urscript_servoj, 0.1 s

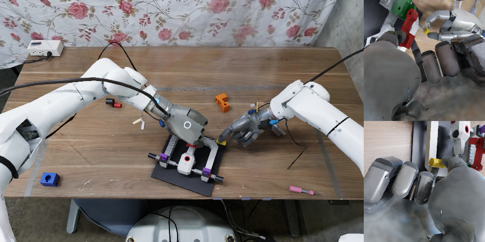R joints -18 -57 -48 -100 30 -57 47, 460 -132 89, -53 74 -41, -36 25 90, 11, tips -47 -143 235, -46 -162 235, -18 -133 140, 0 -134 138, 15 -145 126. L joints -9 35 74 -87 103 -57 45, 447 -40 126, 37 -27 -89, -33 -93 15, 8, tips -56 155 214, -58 172 215, -27 150 121, -12 153 121, 8 162 108. Camera 32 1 866, 55 -1 -84, -1 -100 0
servoj([-0.3138, -0.9873, -0.8376, -1.7495, 0.5320, -0.9966, 0.8253]) # right
rq_move(225) # right
set_thumb([-0.047, -0.143, 0.235]) # right
set_index([-0.046, -0.162, 0.235]) # right
set_middle([-0.018, -0.133, 0.140]) # right
set_ring([0.000, -0.134, 0.138]) # right
set_little([0.015, -0.145, 0.126]) # right
servoj([-0.1531, 0.6150, 1.2959, -1.5258, 1.7953, -0.9993, 0.7923]) # left
rq_move(233) # left
set_thumb([-0.056, 0.155, 0.214]) # left
set_index([-0.058, 0.172, 0.215]) # left
set_middle([-0.027, 0.150, 0.121]) # left
set_ring([-0.012, 0.153, 0.121]) # left
set_little([0.008, 0.162, 0.108]) # left

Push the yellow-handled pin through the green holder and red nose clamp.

servoj([-0.3136, -0.9860, -0.8389, -1.7501, 0.5351, -0.9975, 0.8265]) # right
rq_move(255) # right
set_thumb([-0.047, -0.143, 0.236]) # right
servoj([-0.1519, 0.6181, 1.2968, -1.5274, 1.7964, -0.9986, 0.7945]) # left
rq_move(255) # left
set_thumb([-0.056, 0.154, 0.214]) # left
